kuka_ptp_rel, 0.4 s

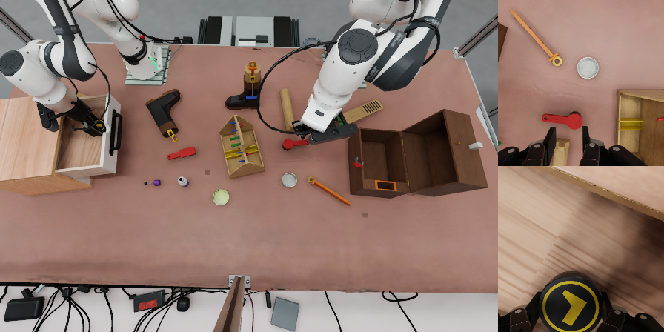R joints -7 -8 -3 -153 0 145 51, 405 -592 135, 0 0 -100, -87 -49 0, 69. L joints -10 8 -22 -110 3 117 -48, 500 221 287, 0 0 -100, 25 -97 0, 33. Camera 836 32 936, -32 -1 -95, -2 100 0

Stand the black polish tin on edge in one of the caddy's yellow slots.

R: PTP_REL {A1 -0.09, A2 -7.00, A3 0.17, A4 2.59, A5 -0.35, A6 -9.62, A7 0.34}
R: GRIP(28.9)
L: PTP_REL {A1 -3.95, A2 -4.01, A3 -1.98, A4 -2.56, A5 1.92, A6 11.31, A7 -5.16}
L: GRIP(33.0)
